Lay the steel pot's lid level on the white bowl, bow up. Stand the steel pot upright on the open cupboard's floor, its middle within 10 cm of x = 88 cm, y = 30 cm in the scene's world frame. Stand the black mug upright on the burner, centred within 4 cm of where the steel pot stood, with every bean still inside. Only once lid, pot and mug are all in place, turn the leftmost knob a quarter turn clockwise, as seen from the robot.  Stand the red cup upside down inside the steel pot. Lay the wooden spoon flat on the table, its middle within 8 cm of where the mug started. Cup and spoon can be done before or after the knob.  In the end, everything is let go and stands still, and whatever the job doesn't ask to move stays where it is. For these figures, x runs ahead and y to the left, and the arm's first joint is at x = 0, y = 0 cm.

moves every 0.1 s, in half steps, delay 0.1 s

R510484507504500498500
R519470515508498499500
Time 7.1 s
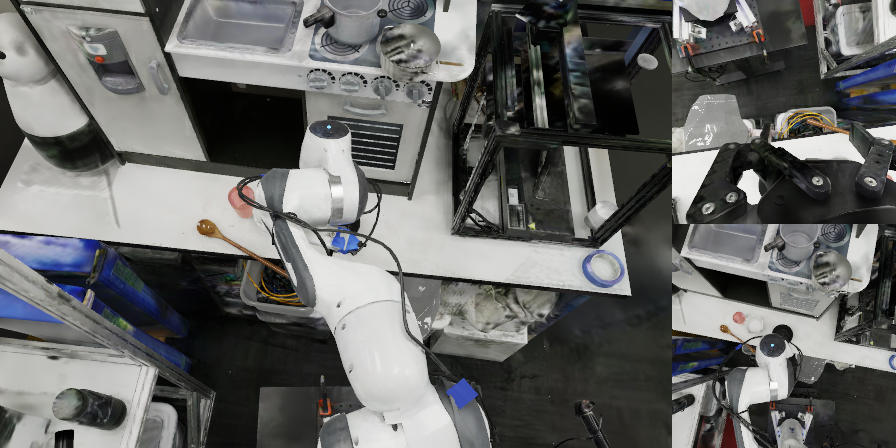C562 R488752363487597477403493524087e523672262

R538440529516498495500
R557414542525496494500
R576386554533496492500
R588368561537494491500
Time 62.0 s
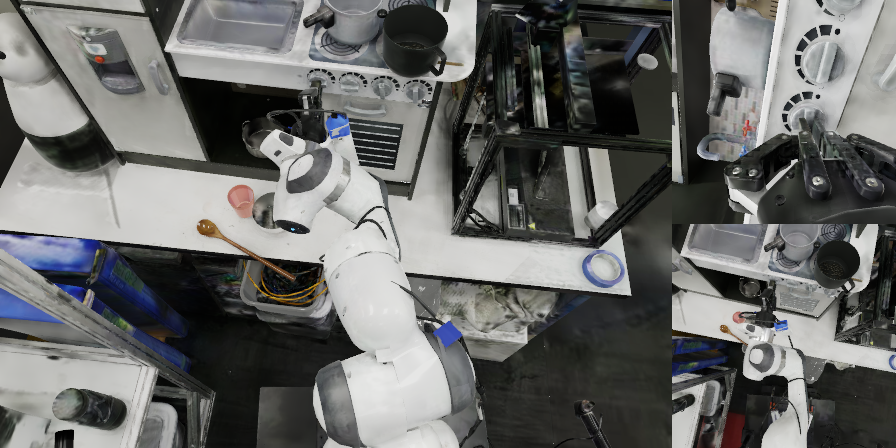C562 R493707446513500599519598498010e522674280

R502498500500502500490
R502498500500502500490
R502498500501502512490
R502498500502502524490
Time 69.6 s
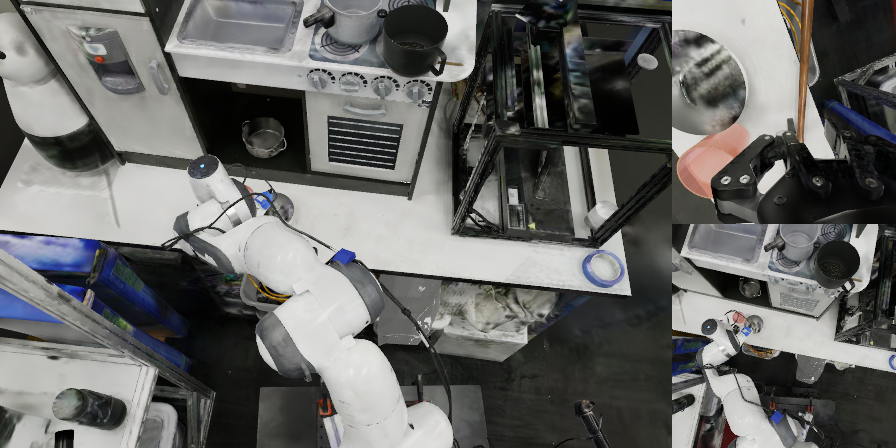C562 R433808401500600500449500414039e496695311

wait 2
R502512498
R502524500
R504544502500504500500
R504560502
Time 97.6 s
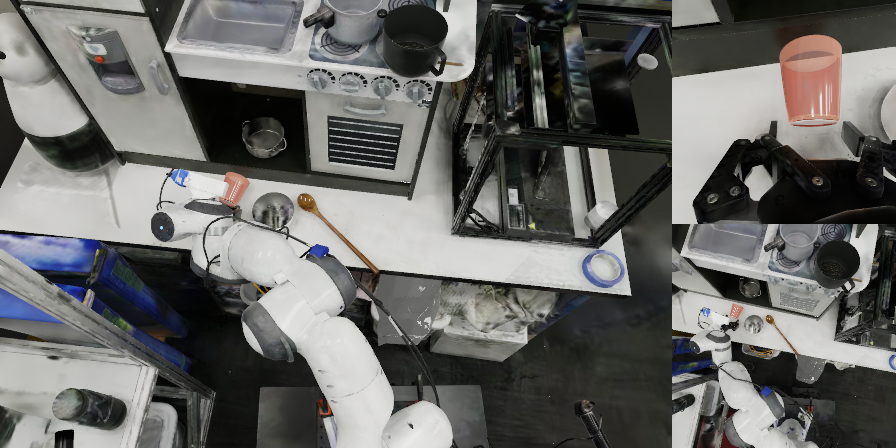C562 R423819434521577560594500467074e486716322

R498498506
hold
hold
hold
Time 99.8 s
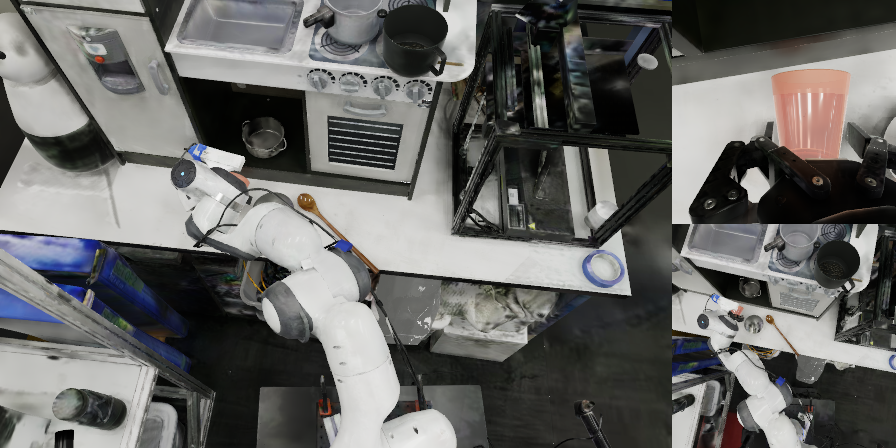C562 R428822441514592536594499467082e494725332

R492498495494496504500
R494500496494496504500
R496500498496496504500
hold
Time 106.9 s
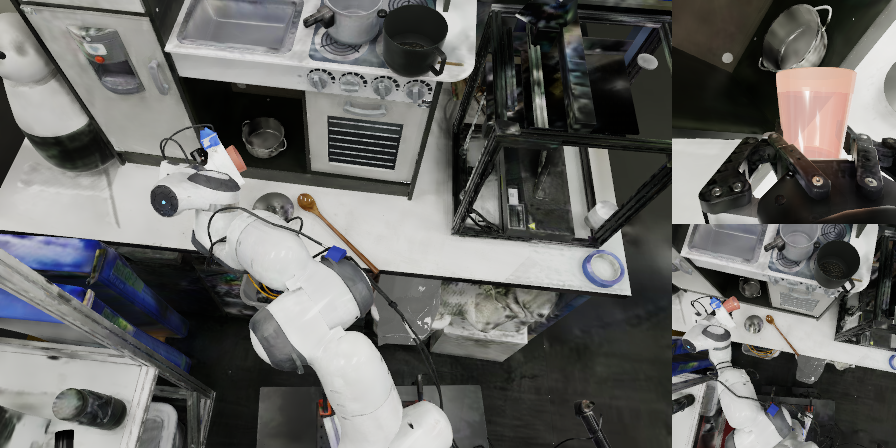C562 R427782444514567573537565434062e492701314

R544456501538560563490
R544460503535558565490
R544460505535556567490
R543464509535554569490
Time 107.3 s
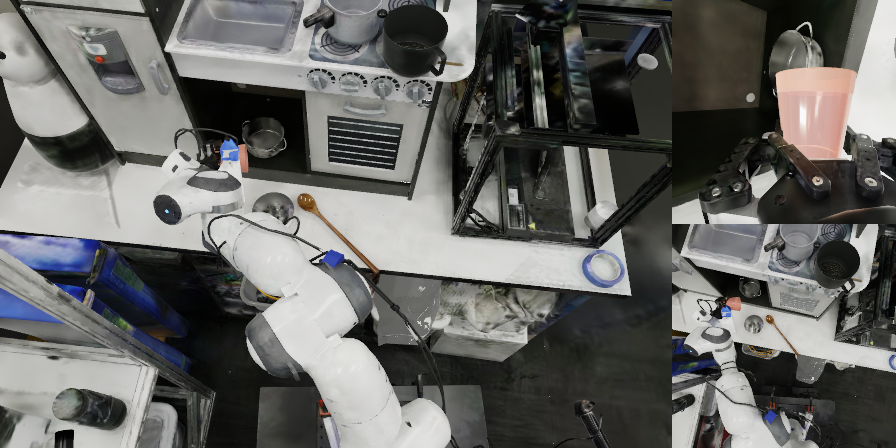C562 R431775447517557580492582443062e492699311

R545466509535552569490
R545470511537550571490
R545472513537550571490
R545476515537546573490
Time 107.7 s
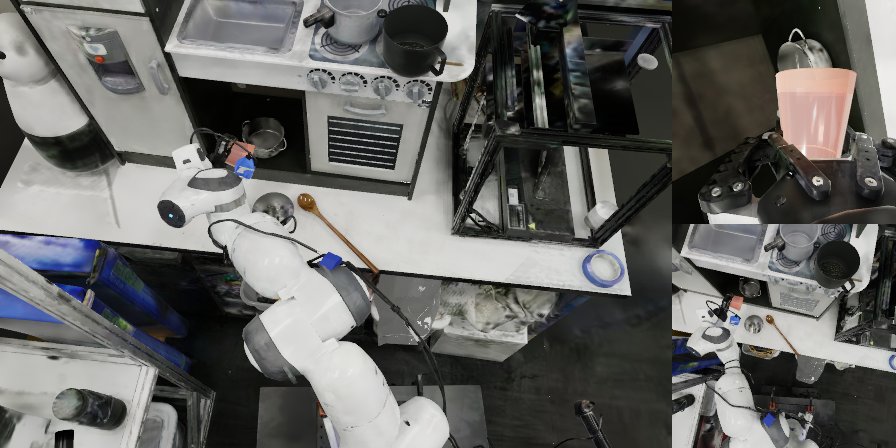C562 R435770451519548586449579467062e491698310

R547480517537546573490
R549484522537542573490
R548490524539542575490
R550496534539540575490
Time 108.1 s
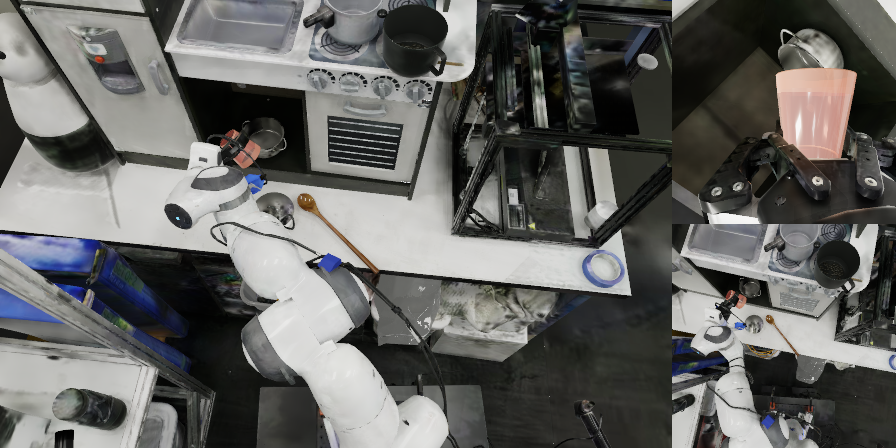C562 R439766455521540589417556495062e490699310

R551502542539538575490
R552506564537536569490
R550510582535532565490
R545518600527524548490
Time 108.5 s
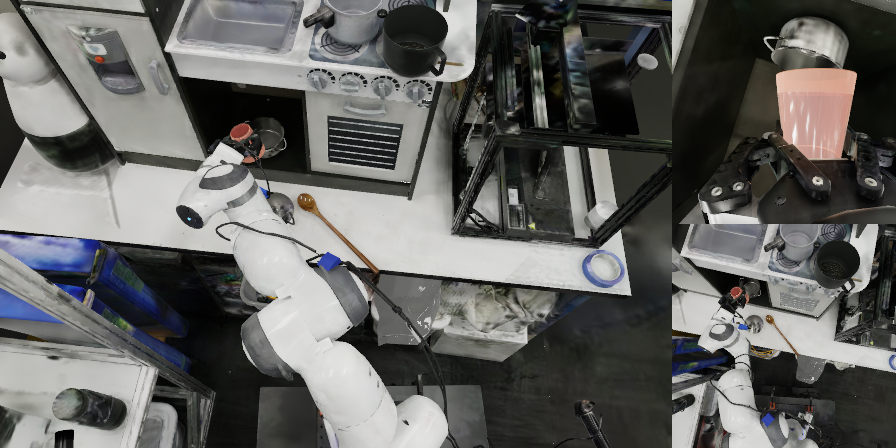C562 R445767462524533592403519518062e490702313

R542524609520518534490
R535526601512512523490
R528526590509506517490
R518520561503504510490
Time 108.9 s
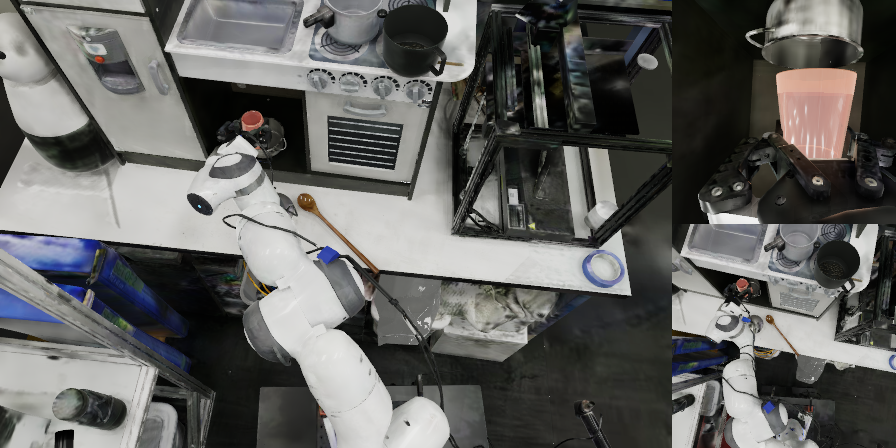C562 R450769475526528592404503526062e489710320

R511514539501502508490
R509510521
R509508513
R511508509
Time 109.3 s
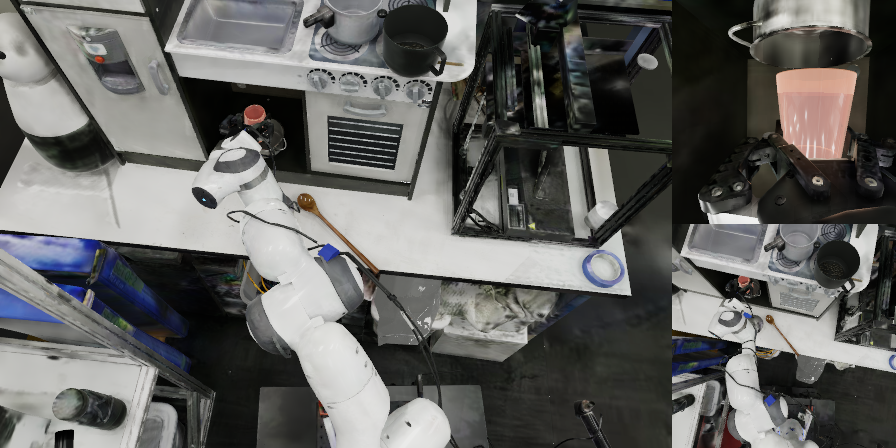C562 R450770479525527593404501526062e489715324

R514508507
R514510505
R512508503
R506504500
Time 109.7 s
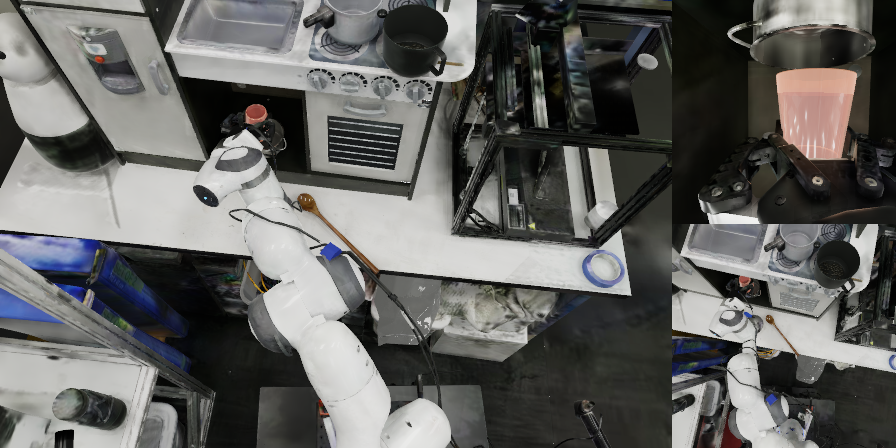C562 R452771480526528592404499527062e490715324

hold
hold
hold
hold
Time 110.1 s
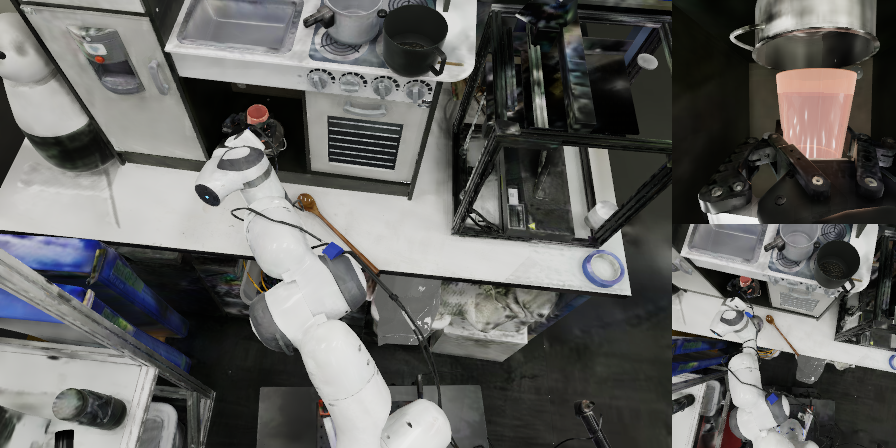C562 R452771480526529592404499527062e490716325

hold
hold
R502510502
R504524506
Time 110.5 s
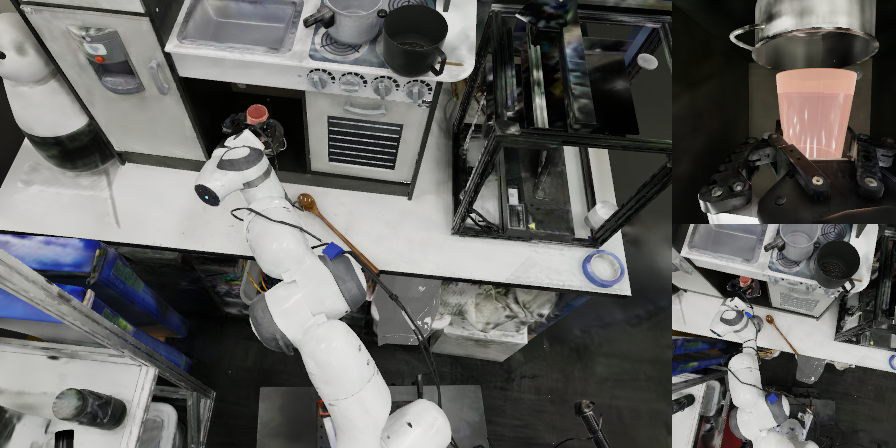C562 R452771480526529592404499527062e490716325

R505538508
R505550508
R505554510
R503552508
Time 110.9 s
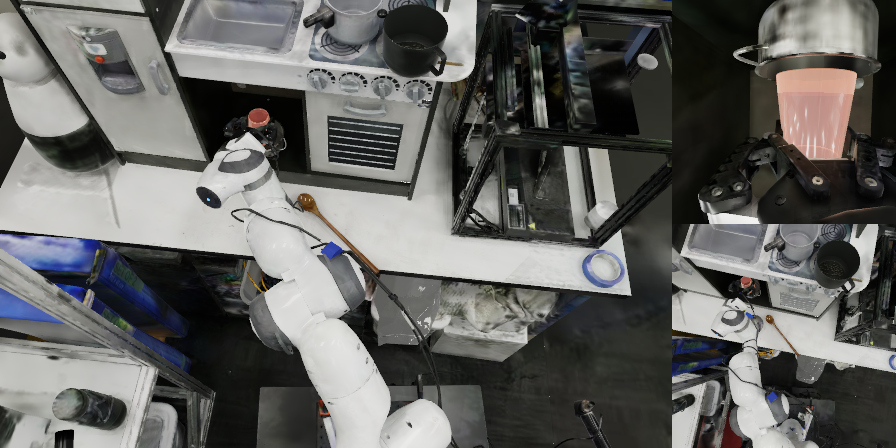C562 R452777480526530592404501527062e489718326

R501548508
R499542508
R499530510506500500490
R499522510508498501490
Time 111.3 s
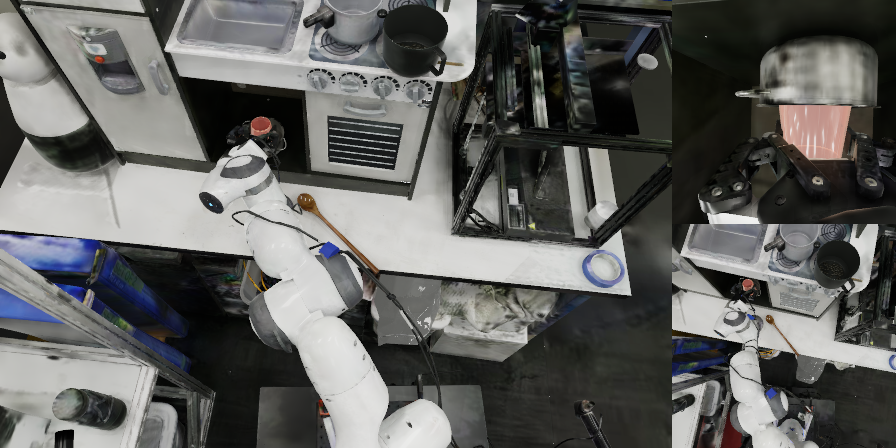C562 R452786480527532591404501528062e489721327

R499514510508498501490
R499512510508498501490
R499506508508498501490
R499500508508498501490
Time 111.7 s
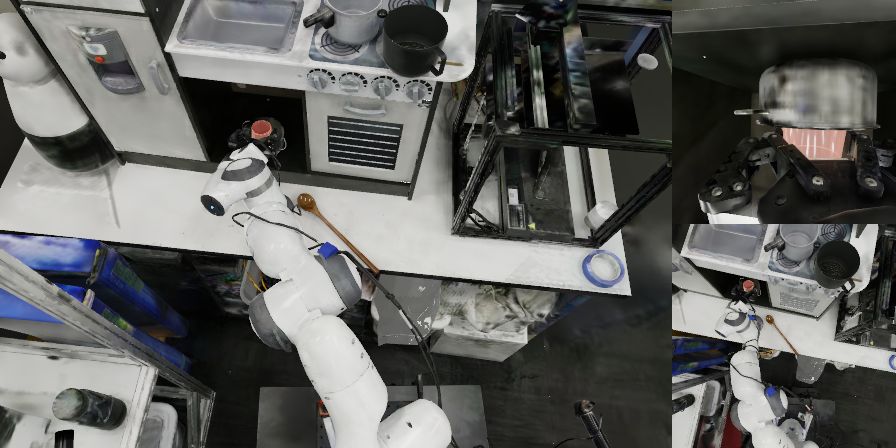C562 R452788480527532591404501528062e488723328

R499498508508498501490
R500498506508498501490
R502498506508498499490
R502498506508498499490
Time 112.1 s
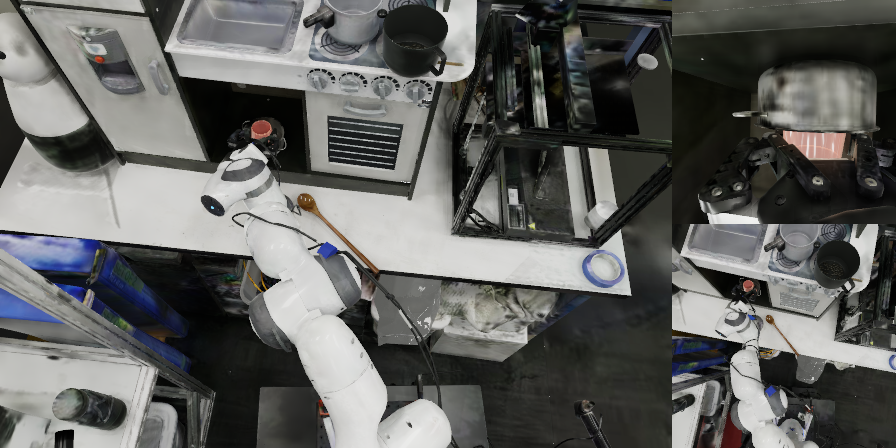C562 R453788480526531591404501527062e488724328

R500498504506500500490
R498498502
R496496500
R496496500
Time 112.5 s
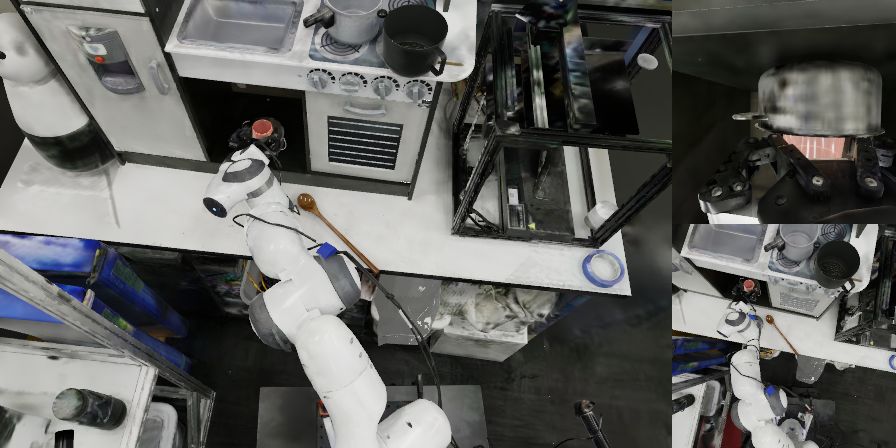C562 R452788481526529592404500527062e488725328

hold
hold
hold
hold
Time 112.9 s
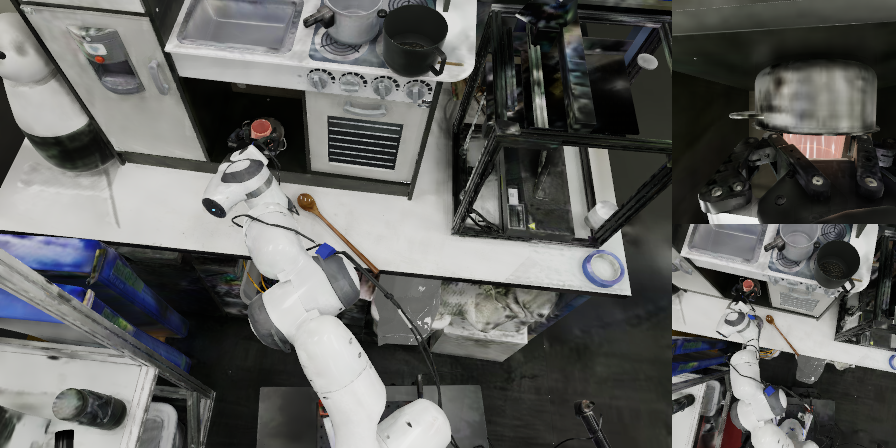C562 R452788481526529592404500527062e488725328

hold
R502500498500500500514
R502500498500500500510
R502500498500500500510
hold
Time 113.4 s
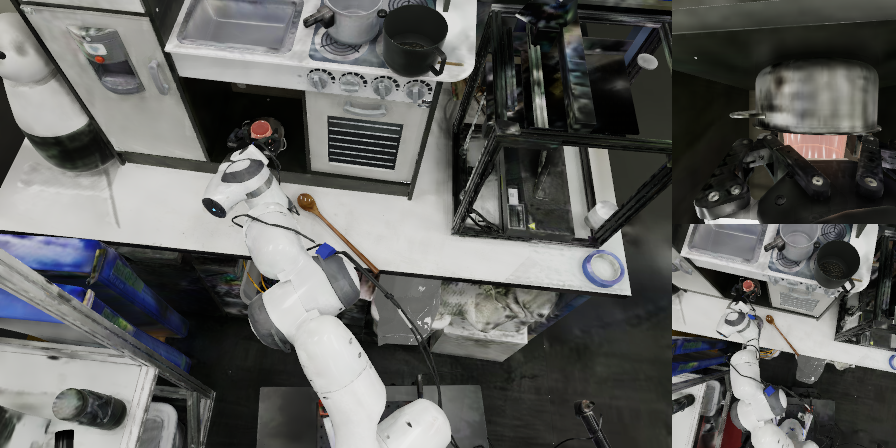C562 R452788481526529592404500527072e488725328

hold
hold
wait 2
R500488494498500500512
R499474492498500500512
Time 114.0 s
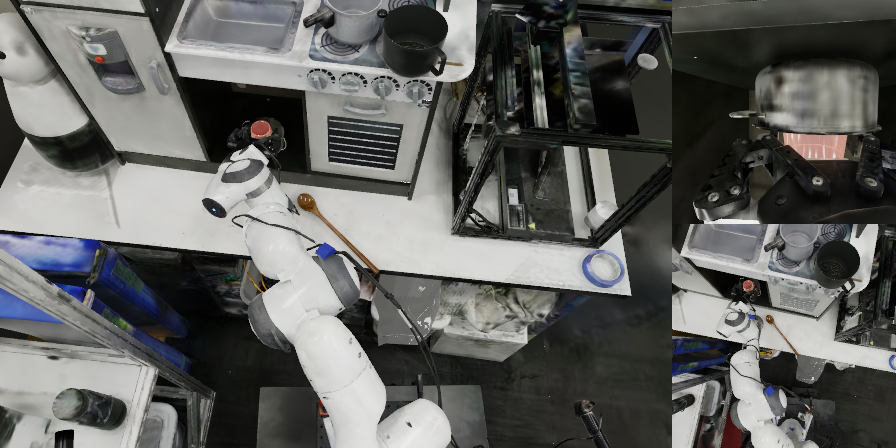C562 R452788481526528592404499527074e488724328

R494458471498500500513
R488446449
R482438418
R482436394
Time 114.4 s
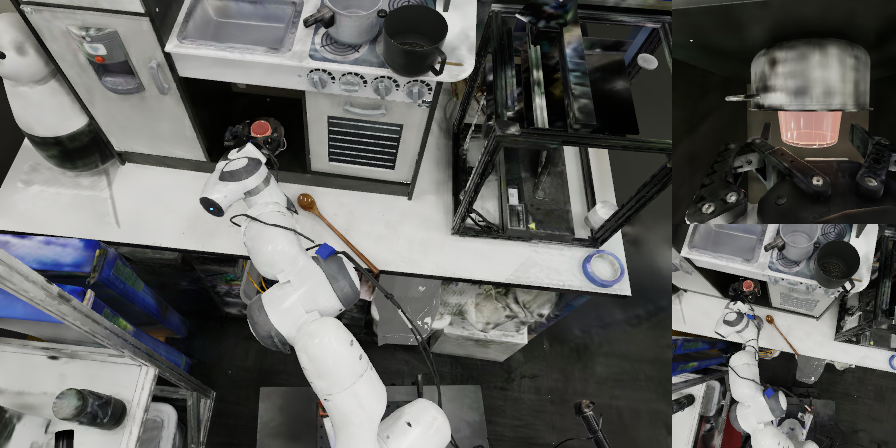C562 R449782478524528593403499526087e487719325

R483434372
R488434361
R495446373
R504458390
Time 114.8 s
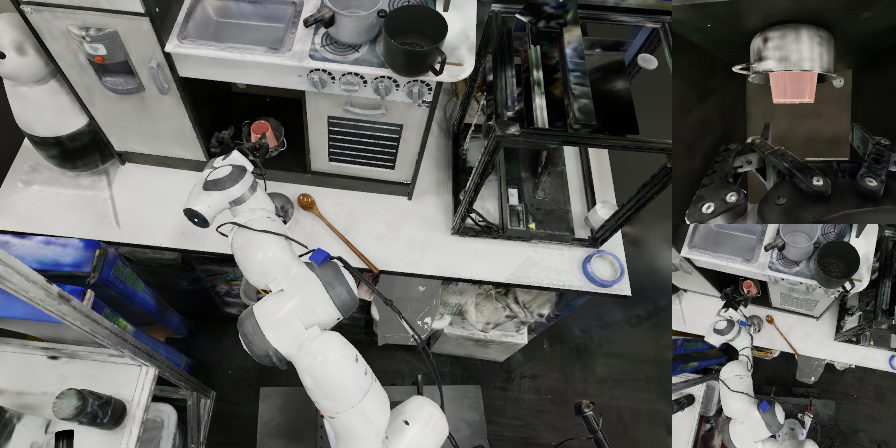C562 R443772464524528593403499525087e486708316

R514476423
R520490449
R520498469
R518500479
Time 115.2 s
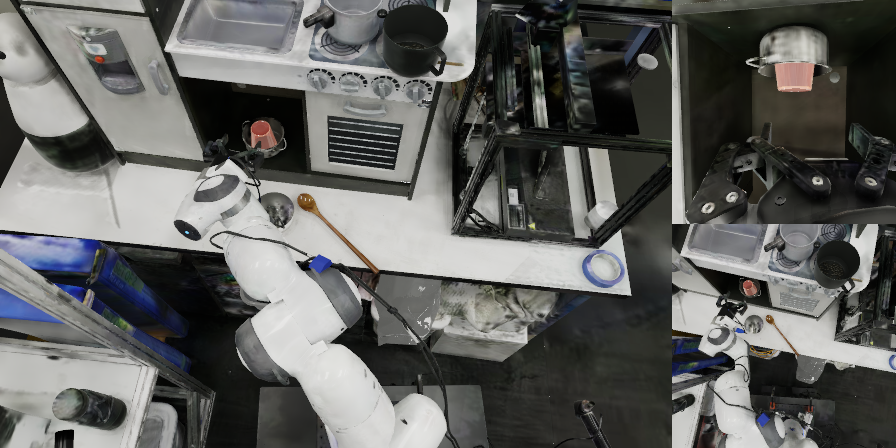C562 R443769456525529593403499526087e487700310

R513498483
R511496485
R507494486
R503494490
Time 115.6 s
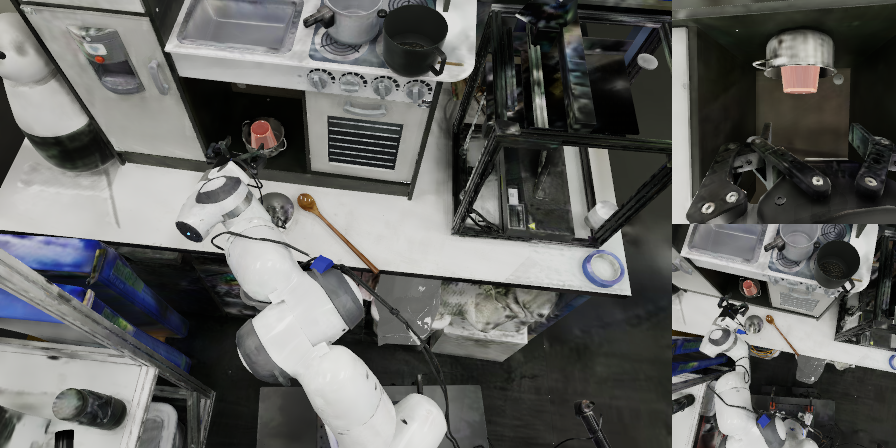C562 R445770455526529592404500527087e488699309

R501496492
hold
hold
R498502502
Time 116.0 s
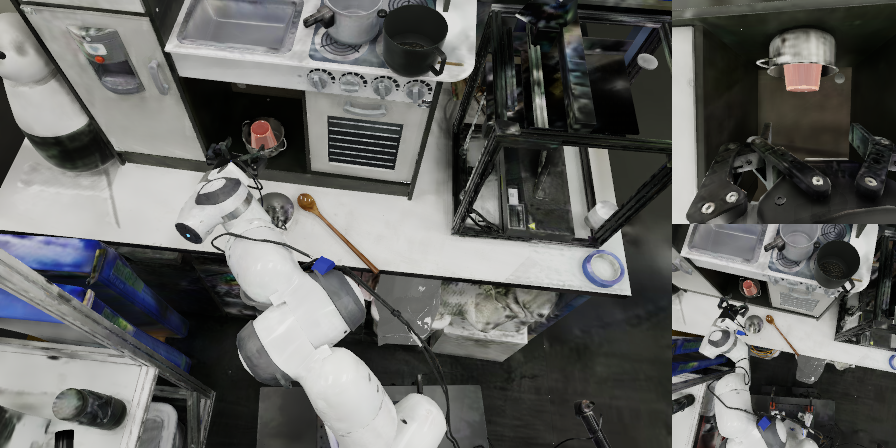C562 R445769454526529592404500527087e489698308

R498502504
R498502504
R500502504
R500502504
R500502504
R500502504
R500502504
R500502504
R500502504
R500502504
R498502504
R498502504
R498502504
R498500504
R498500504
R498498504
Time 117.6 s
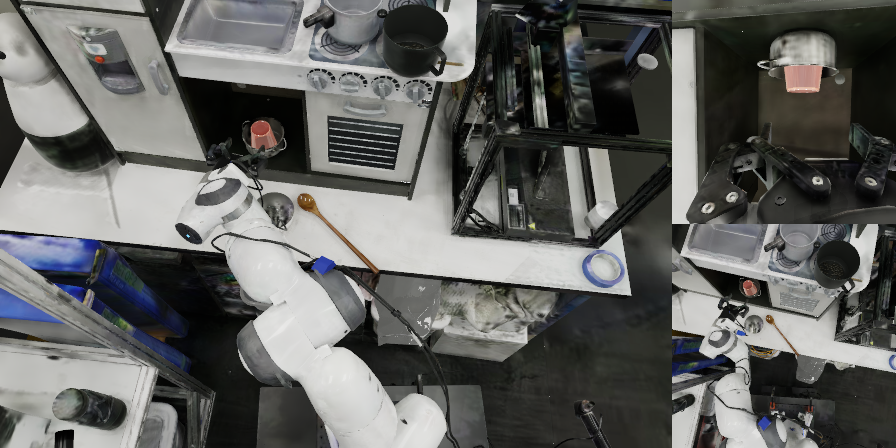C562 R445769454526529592404500527087e489698308

R498498504
hold
hold
hold
hold
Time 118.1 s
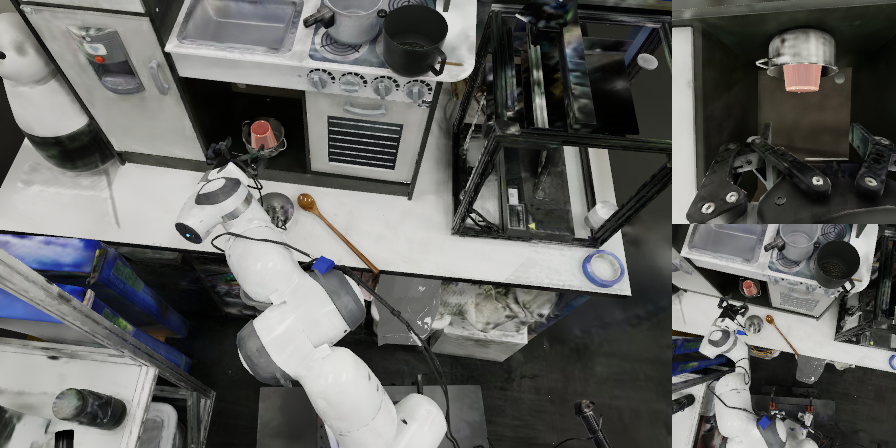C562 R445769454526529592404500527087e488698309

hold
hold
hold
hold
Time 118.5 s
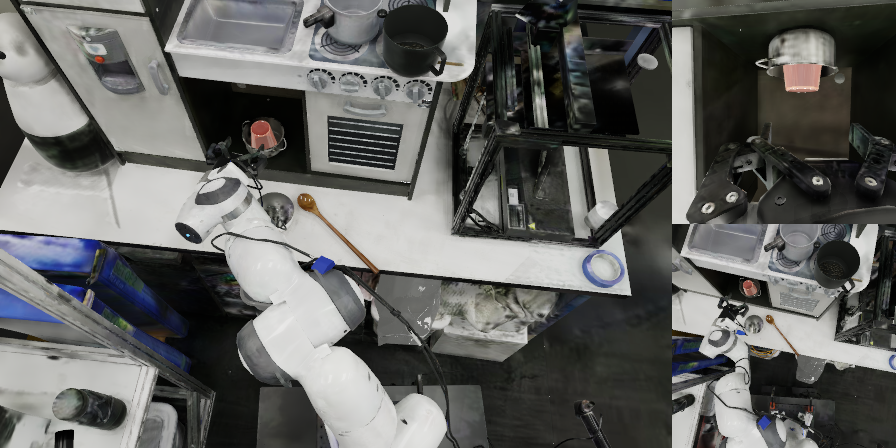C562 R445769454526529592404500527087e488698309

hold
hold
hold
hold
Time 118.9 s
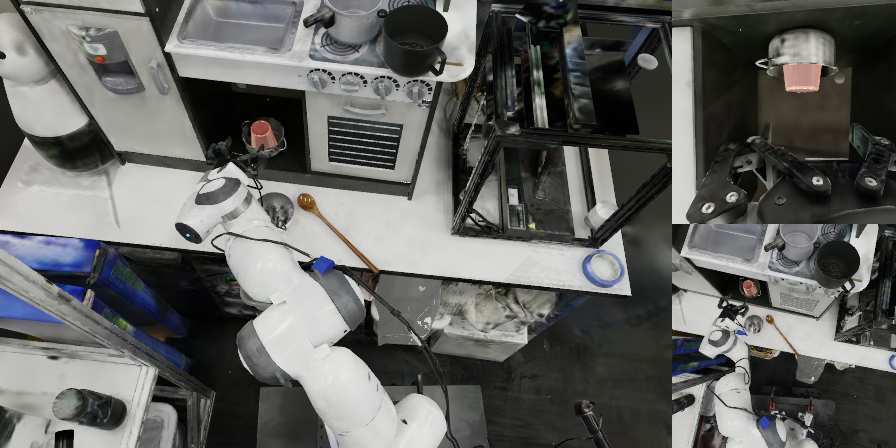C562 R445769454526529592404500527087e488698309

hold
hold
hold
hold
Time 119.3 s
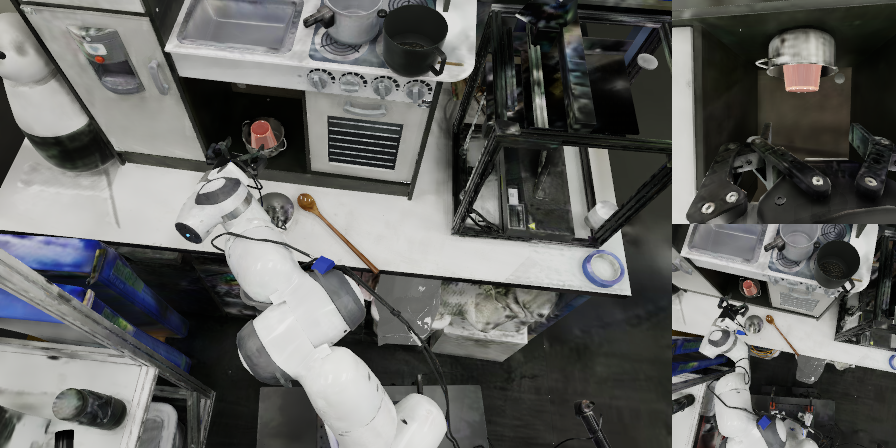C562 R445769454526529592404500527087e488698309

done
